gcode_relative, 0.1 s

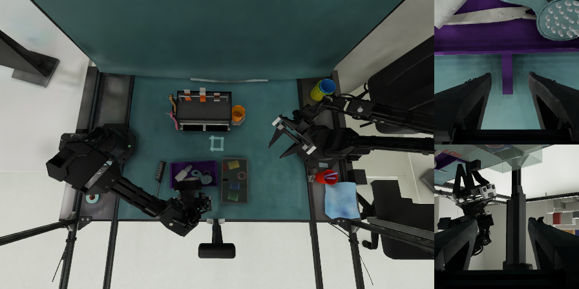R -51 -207 209, -61 55 -57, -67 -75 -1, 45. L -212 91 39, 38 0 -92, 4 -100 2, 34. Camera -154 5 783, 21 -1 -98, 1 -100 1

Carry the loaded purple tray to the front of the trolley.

T1 G91 G1 X0.0 Y0.0 Z0.0 A0.0 B0.0 C0.0 S45.8
T2 G91 G1 X1.0 Y0.0 Z-2.9 A0.0 B0.1 C-0.3 S33.6
